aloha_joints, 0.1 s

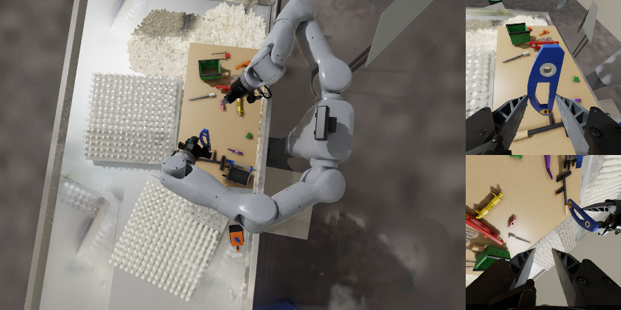R joints 3 -30 26 -128 -8 10 84, 395 -106 307, 57 24 -78, 36 78 51, 29. L joints 155 64 -141 -58 -72 5 -84, 474 69 240, -23 -57 -79, -97 23 11, 46. Camera 334 175 1167, 1 -7 -100, -99 -10 0
[2.698, 1.118, -2.470, -1.009, -1.261, 0.082, -1.459, 0.55, 0.047, -0.526, 0.449, -2.239, -0.136, 0.180, 1.467, 0.35]

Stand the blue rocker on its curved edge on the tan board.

[2.703, 1.068, -2.472, -1.088, -1.413, 0.307, -1.383, 0.00, 0.205, -0.831, 0.301, -2.097, -0.209, 0.050, 1.521, 0.34]
